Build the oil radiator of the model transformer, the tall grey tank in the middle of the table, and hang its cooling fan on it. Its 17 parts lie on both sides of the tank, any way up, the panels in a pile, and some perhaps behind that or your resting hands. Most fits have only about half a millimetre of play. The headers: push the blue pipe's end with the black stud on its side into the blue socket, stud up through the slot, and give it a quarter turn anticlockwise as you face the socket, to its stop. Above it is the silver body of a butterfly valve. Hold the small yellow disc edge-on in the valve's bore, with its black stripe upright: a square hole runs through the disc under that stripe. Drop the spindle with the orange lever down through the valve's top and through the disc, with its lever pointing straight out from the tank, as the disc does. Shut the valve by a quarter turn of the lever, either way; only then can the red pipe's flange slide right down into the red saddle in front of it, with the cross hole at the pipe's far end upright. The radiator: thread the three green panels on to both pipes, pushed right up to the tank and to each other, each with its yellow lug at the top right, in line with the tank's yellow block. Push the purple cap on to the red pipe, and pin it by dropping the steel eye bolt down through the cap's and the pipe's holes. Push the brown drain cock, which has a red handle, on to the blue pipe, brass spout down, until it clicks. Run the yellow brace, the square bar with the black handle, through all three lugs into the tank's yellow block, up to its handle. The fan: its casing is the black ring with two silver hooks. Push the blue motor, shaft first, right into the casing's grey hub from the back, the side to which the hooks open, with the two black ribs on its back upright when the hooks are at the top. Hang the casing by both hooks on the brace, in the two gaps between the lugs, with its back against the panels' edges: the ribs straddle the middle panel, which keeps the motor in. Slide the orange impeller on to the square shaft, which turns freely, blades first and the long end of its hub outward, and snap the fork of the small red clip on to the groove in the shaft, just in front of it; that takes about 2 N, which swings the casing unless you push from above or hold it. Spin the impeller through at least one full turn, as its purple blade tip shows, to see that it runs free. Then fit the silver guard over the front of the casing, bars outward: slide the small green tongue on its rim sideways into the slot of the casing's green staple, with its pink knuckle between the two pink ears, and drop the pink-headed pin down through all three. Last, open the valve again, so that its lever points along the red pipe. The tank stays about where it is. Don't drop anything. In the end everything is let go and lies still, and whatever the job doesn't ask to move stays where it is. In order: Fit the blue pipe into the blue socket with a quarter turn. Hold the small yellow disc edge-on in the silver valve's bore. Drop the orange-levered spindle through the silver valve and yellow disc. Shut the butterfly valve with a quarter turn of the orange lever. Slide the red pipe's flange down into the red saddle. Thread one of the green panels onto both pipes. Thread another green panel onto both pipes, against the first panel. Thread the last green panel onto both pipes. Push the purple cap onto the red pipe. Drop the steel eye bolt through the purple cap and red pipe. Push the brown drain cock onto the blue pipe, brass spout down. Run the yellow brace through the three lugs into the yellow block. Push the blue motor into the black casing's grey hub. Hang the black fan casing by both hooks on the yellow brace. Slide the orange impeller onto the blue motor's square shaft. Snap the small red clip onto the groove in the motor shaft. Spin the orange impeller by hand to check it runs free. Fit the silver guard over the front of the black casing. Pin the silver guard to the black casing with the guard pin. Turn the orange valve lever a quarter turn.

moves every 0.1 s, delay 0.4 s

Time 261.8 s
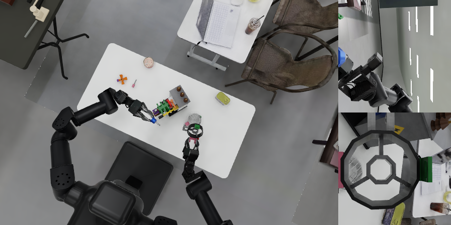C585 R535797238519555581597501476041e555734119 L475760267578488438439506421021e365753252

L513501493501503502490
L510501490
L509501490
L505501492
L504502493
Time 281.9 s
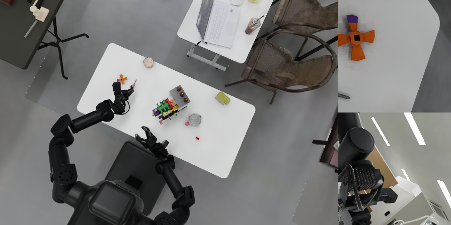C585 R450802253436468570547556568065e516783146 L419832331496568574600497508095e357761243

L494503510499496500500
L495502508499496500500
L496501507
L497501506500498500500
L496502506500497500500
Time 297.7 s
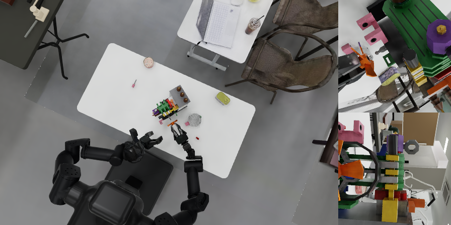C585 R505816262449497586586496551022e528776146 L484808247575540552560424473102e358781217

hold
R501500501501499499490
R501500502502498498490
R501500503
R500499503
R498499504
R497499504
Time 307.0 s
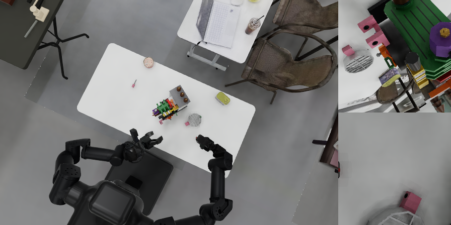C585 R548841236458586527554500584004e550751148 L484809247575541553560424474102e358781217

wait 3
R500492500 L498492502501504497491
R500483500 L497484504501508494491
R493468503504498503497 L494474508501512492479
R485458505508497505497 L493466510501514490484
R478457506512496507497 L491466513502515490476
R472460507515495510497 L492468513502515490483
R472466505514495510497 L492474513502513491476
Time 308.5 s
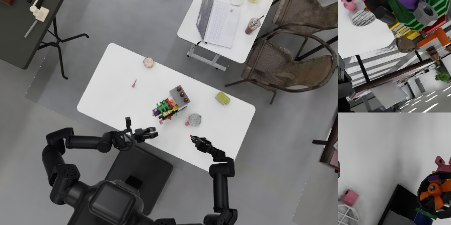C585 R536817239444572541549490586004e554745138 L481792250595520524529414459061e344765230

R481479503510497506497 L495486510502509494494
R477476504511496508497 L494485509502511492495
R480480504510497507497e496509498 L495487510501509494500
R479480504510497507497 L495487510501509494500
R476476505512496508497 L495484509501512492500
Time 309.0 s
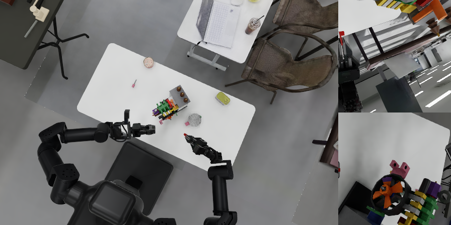C585 R525804242432554550546478586004e554745135 L478784253600505502506411454040e341758235

R480481504510497506497 L496487510501509494500
R480482504510497507497 L497486510501509493500
R476477505512496508497 L495484507501512491500
R480482504509497507497 L497487509501509494500
R481482504509497507497 L497487508501510494500
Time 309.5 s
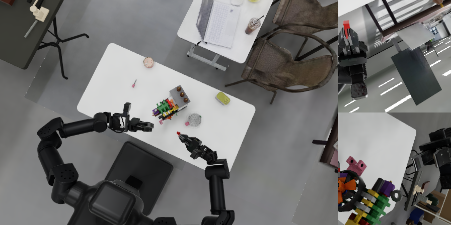C585 R514792244423534555544467583004e552749134 L475777255598492482485412454037e343755240

R477478505512496508497 L495484507501513491500
R480483505510497507497 L498488508501509494500
R481484505510497507497 L499490507501506495500
R476479505513496508497 L497490504500508495500
R480484504509497506497 L499493504500506497500
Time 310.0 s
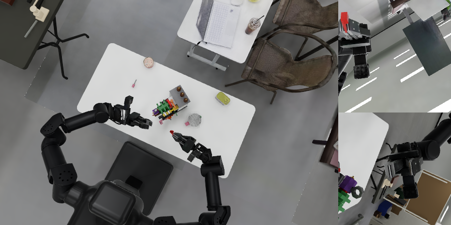C585 R503781246417513554544457579004e549754137 L472770258590479463464416459037e349754245

R483487504508498506497 L501496503
R483486504510498506497e484518512
R482487504509497506497e483518513
R489491503506498505497
R492493503505499504497
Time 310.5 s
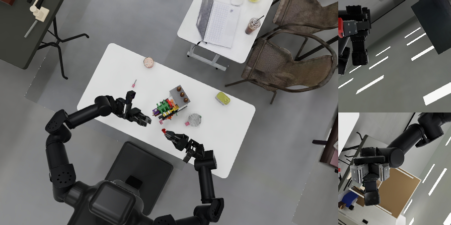C585 R493772248413493550546449572004e544761143 L470766261583472452452420464037e355753248

R491494502504499503497
R491494501504498502497
R493495501504499502497
R495495502503499502497
R495495502503499502497
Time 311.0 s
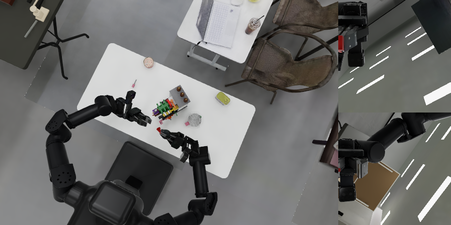C585 R486766249413479545548444567004e538767149 L470766261583472452452420464037e355753249

R494495501503499502497
R494496501503499502497
R497498501
hold
hold
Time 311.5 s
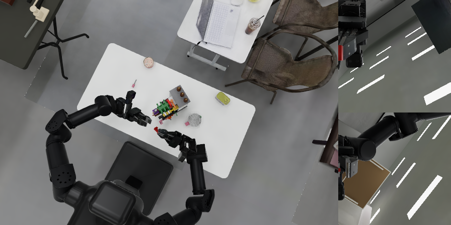C585 R483764250413473542549442565004e535769152 L470766261583472452452420464037e355753249

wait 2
L504498497501498501500
L508497494503497503500
L510494491502497502500
L510493493502498501500
L507496494
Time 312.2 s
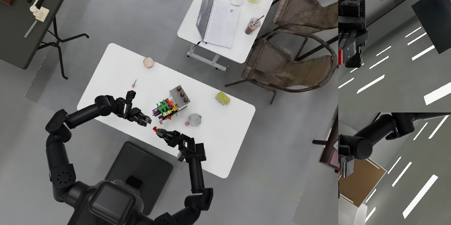C585 R482763250413471541549441564004e534770153 L470766261583472452452420464037e355753249

L507496496
L507495496
L507495496
L506496498500499500500
L507496498
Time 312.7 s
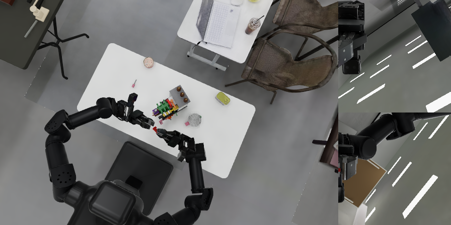C585 R482763250413471541549441564004e534770153 L475765257586477454457419459037e355753248

L507495497
L506495497
L503496499500500499474
L501497500500500499474
L500498501500499499483
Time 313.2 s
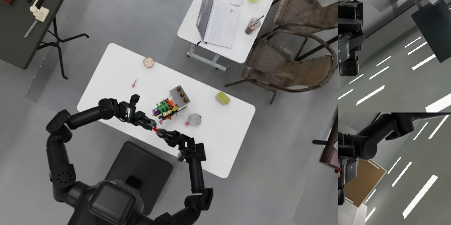C585 R482763250413471541549441564004e534770153 L479764255586478454458419459037e356754248

L500499501501499500490
L500499501500499500490
L500499501500500500490
hold
hold
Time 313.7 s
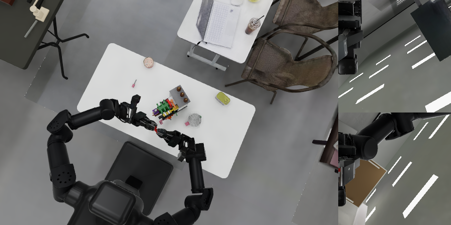C585 R482763250413471541550441564004e534770153 L480763255586477454457420459022e357754248

hold
hold
R500500500500500500526
R500500500500500500526
R500500500500500500519
R500500500500500500505
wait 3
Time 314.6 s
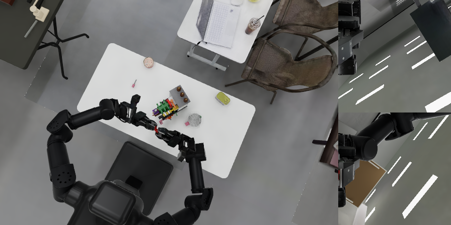C585 R482763250413471541549441564026e534770153 L480762255586477455457420459022e357754249

R508503497
R515505493
R524511491497502500500 L502504500505502501490
R530516490496502500500 L504507500509503502490
R528524495491505502518 L507509501513505502490
R523530501485507503518 L507511501516506502490
R513522500489504502512 L506506501510504502490
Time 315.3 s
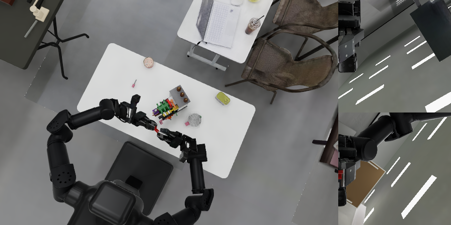C585 R485764248413471540549441564028e534770152 L480763255586478454457420458022e357754249

R513521500491504502517 L505506501509504502490
R517527503488506503515 L506511500513505503490
R515526501489506502509 L506507501511504502490
R513525501490505502511 L505506501510504501490
R515530502488506503509 L506510501512505502490
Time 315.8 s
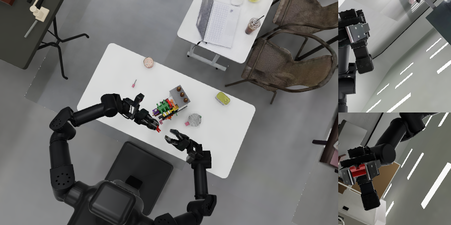C585 R496775247417476551556454569048e537769146 L482768255582492444456429445022e362752252

R515530501489505503506 L506507500511504502490
R514530500490505503500 L506506501511504502490
R515533502489506503500 L505508501512505502490
R514533501488505502500 L506507501512505502490
R514533501489505502500 L506507501512504502490
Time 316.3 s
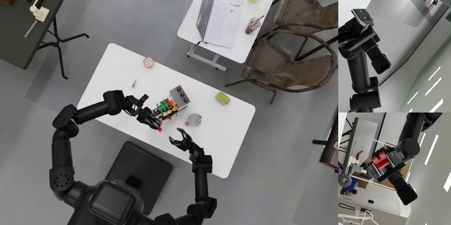C585 R504788248424483563564470570067e537769142 L485773256578508438454440435022e367749255

R515533502490505503500e491508500 L506508501512504502490
R513535501489505503500 L506508500511505502490
R513532502490506502500 L507510501514506502490
R514531501491505502500 L508512501517507503490
R510524501494504502500 L508511501517507503490
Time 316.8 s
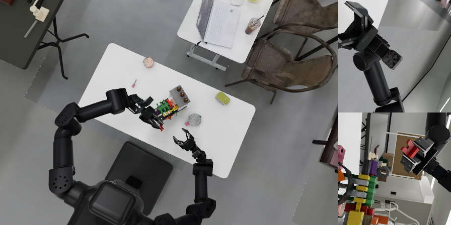C585 R511804249430493571571487569068e535771142 L487777257572525435451453427022e372746258

R507517501496503501500 L509511501517507503490
R504507501 L509512501518507503490
R502502501 L509512501518507503490
L508512501517507503490
L508512500517507503490
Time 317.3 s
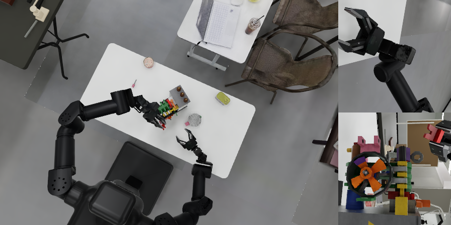C585 R516819250436501577577499564068e531774143 L490783258563547438444472422022e378742260

L509512500518508503490
L509512500518508503490
L509512500518507503490
L508512500517507503490
L508512500517508503490
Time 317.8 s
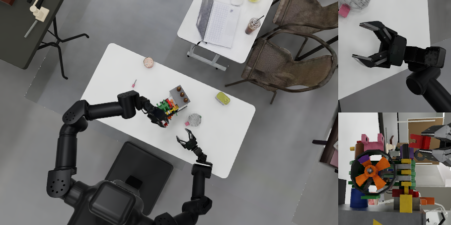C585 R517820250436502577577500564068e530774144 L494791260553569450436493423022e385738262

L508513501518507503490
L508513500518507503490
L507512499517508504490
L505512502514506503490
L503511505511505502490
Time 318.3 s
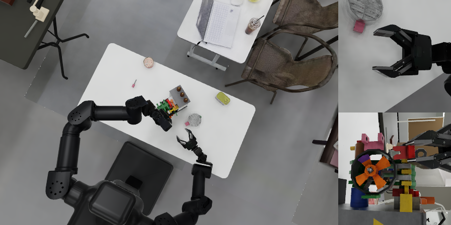C585 R517820250436502577577500564068e530774144 L498797261543585469427513433022e392734263

L501511505509503502490
L501508503506502501490
L500506503
L499504504
L498505506
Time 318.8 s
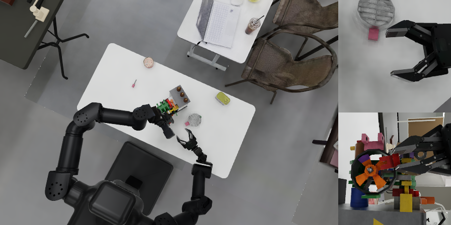C585 R517820250436502577577500564068e530774144 L501803263537592488420525446022e398731262

L497506506
L497506505
L498504503
L499502501
L499502500
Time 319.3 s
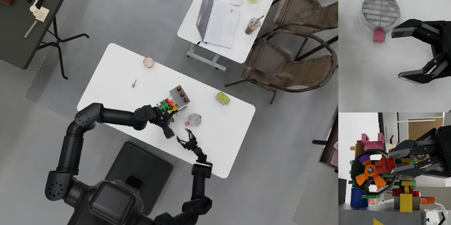C585 R517820250436502577577500564068e530774144 L501805265536593491419527449022e399731262

L499502500
hold
hold
hold
hold
L499501501501501500490
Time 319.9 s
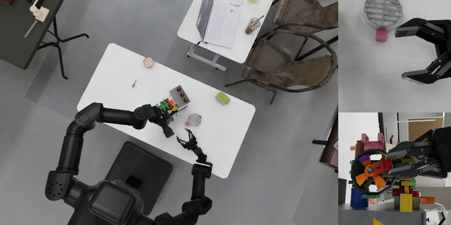C585 R517820250436502577577500564068e530774144 L501807266536593491419527448022e399731262

L498501502502502499490
L499502501
L500502500
L501504500
L501505500
L501504500
L501503500
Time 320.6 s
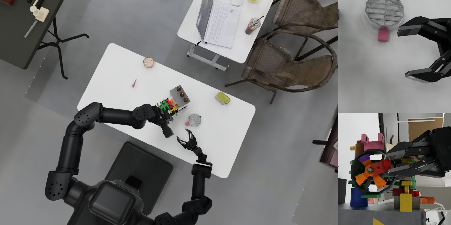C585 R517820250436502577577500564068e530774144 L500807267537593492418528450022e398732262

L501503500
L501503500
L501504500
L501505501
L501505501
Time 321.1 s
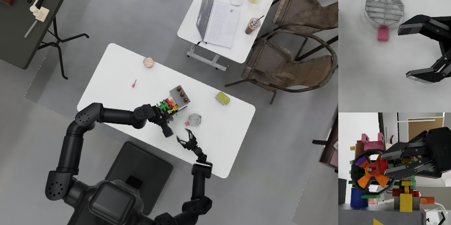C585 R517820250436502577577500564068e530774144 L500809267537593492418528450022e398732262

L501504500
L501504500
L500504500
L500502500
hold
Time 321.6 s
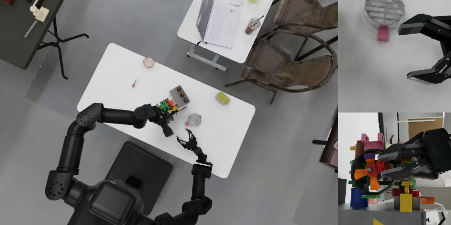C585 R517820250436502577577500564068e530774144 L501810267537592492418529450022e399733262

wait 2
L500501500501500500526
L500501500500500500526
L500500499500500500519
L501499499500500500505
hold
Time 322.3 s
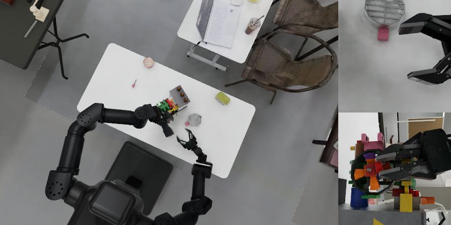C585 R517820250436502577577500564068e530774144 L501811268537593492418529450024e399734261

hold
hold
R498498501497500504506 L497491501
R495496503494500508506 L494483501
R491494503492500512511 L489475499501496496500
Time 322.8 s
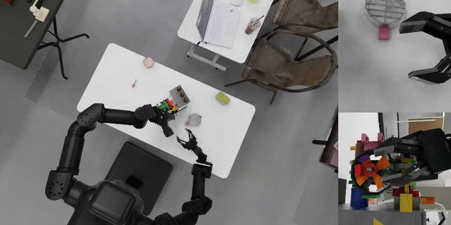C585 R517820250436502577577500564068e531774144 L501812267537593493418529450046e399734261

R489494504490501515508 L485473495501492492500
R488493504489501516511 L482477488501489489509
R488493503489501516508 L482482485501487488509
R488493503490501515511 L482489482501487488511
R488493503490501515508 L483491484501487487506
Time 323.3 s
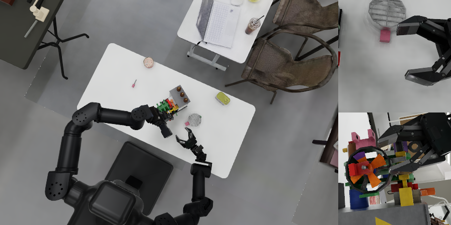C585 R515818252438500578577517561078e532773142 L498805267540591495421532447046e394732263

R489492504490501516511 L483495485500487488509
R489492505490500516508 L483499486500487488506
R489492505490501515509 L485502488500487488507
R490491505490501515506 L485506489500487488505
R489492504490501516505 L486508491500486488500
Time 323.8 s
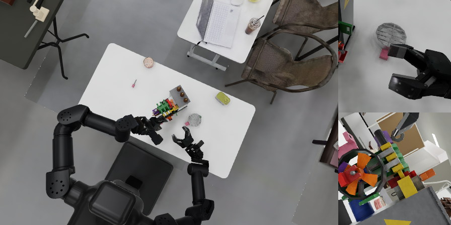C585 R510815255440498580568551552094e535771138 L490797261560580510445550432060e377737261

R489493505490501515500 L485512491500486488500
R489492505490501515500 L486515493500487488500
R490491505490501516500 L487518494499487488500
R490492505490501516500 L488521496499486488500
R489493505490501515500e494505498 L488524498500486488500
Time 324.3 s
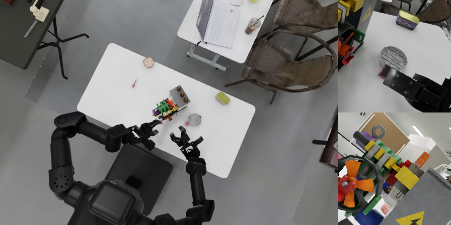C585 R505811258443497582550578538105e535771137 L483797258572563529477561425068e365751253

R489492505490501515500e493506498 L489529501500486489500
R490491505490502516500 L490532502499486489500
R489492507490502516500 L492528501499489491500
R487493508490501516500 L493524500500491493500
R487495511493500510500 L496513501500495496500
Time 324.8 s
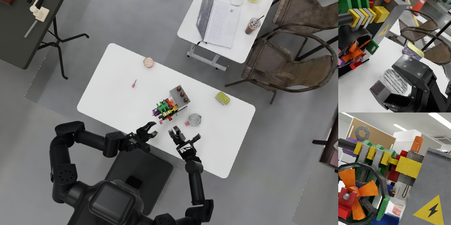C585 R499808261446497584526595520106e534771137 L478804257575543549512565425068e357764241

R489497513497500504500 L498507499
R492497513499500502500
R493498510499500502500
R495499507
R496500506
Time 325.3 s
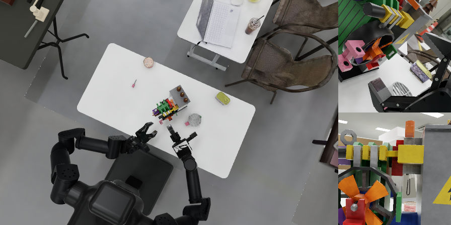C585 R494805265449498586502600503106e531774139 L476813258572534561532562428068e355771232

R497500506
R496500506
R496500506
R497500506
R498500504
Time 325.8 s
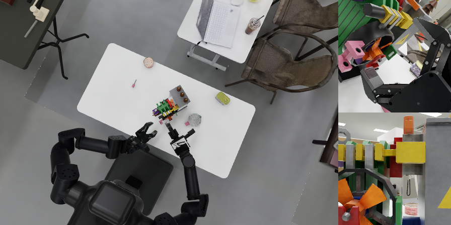C585 R491804270449498586500600502106e529775143 L476813258572534561532562428068e355771232

hold
hold
hold
hold
R500498500
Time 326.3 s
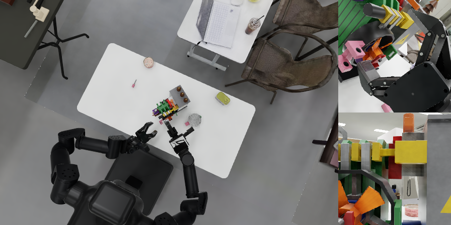C585 R489804272449498586500600502106e528776145 L476813258572534561532562428068e355771232

R499495501
R498492502
R500493502
R499496503
R498498505
R498499505
R499497503
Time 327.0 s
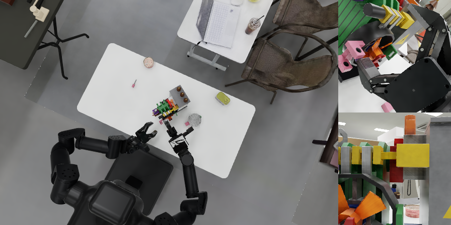C585 R489803273449499586500600502106e528776145 L476813258572534561532562428068e355771232

R499494501
R499492500
R501492500
R502493500
R502493500
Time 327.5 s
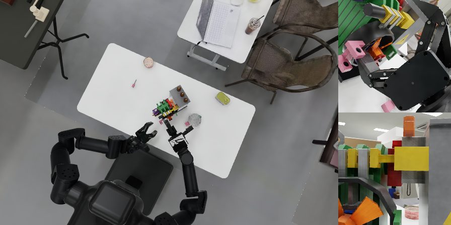C585 R488802274449499586500600502106e528776146 L476813258572534561532562428068e355771232

R502493501
R503493501
R503493501
R504493502
R505494502
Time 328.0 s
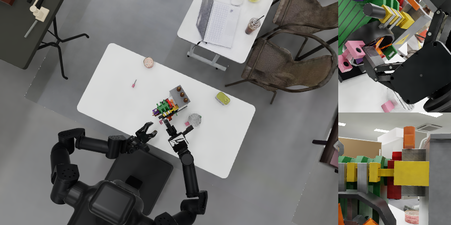C585 R488798275449499586500600502106e529775146 L476813258572534561532562428068e355771232

R505494502
R505495503
R506496503
R506496503
R507497503
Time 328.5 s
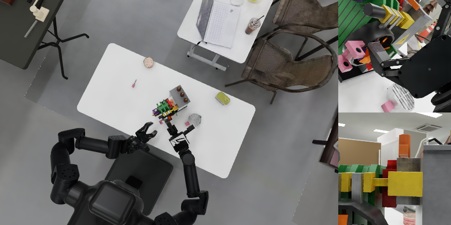C585 R489795275449498586500600502106e530775146 L476813258572534561532562428068e355771232

R507498503
R507499503
R507499504
R507499504
R506498504
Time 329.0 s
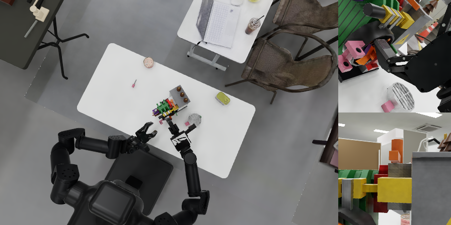C585 R492794277449499586500600502106e530774147 L476813258572534561532562428068e355771232

R505498503
R506498504
R506499503
R506498503
R506499504
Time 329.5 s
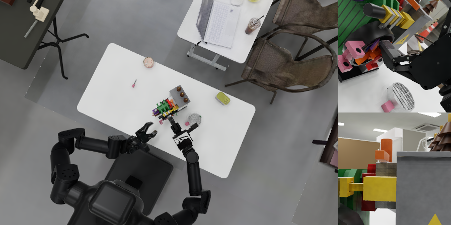C585 R495794279449499586501600502106e531773149 L476813258572534561532562428068e355771232

R505499504
R504500503
R505501503
R505502503
R504503503
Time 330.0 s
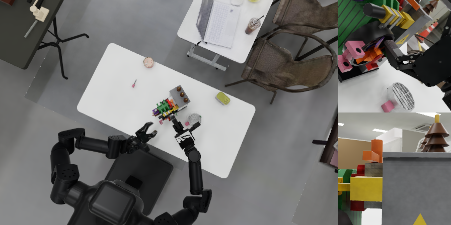C585 R498794280449499586501600502106e532772151 L476813258572534561532562428068e355771232

R503504502
R503504502
R502505501
R501506501
R500506501
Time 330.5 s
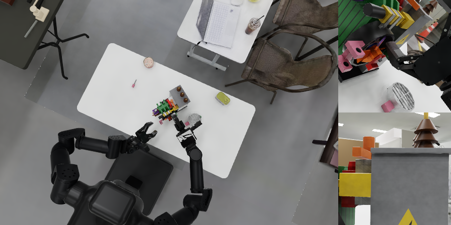C585 R501795282449499586500600502106e532772153 L476813258572534561532562428068e355771232

R500505500
R499506500
R499506500
R499506500
R500506500
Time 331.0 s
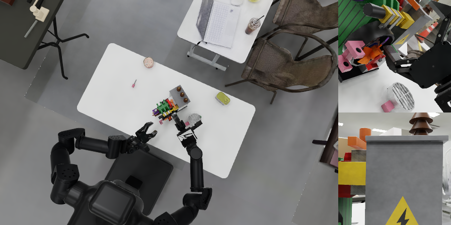C585 R502798282449499586500600502106e531772155 L476813258572534561532562428068e355771232

R500506500
R499506500
R499506500
R499506500
R500506500
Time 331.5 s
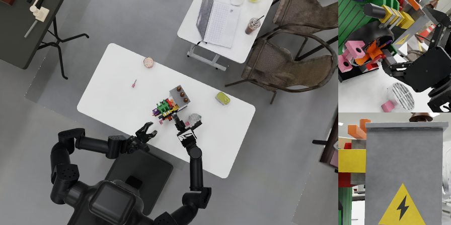C585 R502801282449499586500600502106e531772156 L476813258572534561532562428068e355771232

R500506500
R499506500
R499506499
R499506499
R499506499
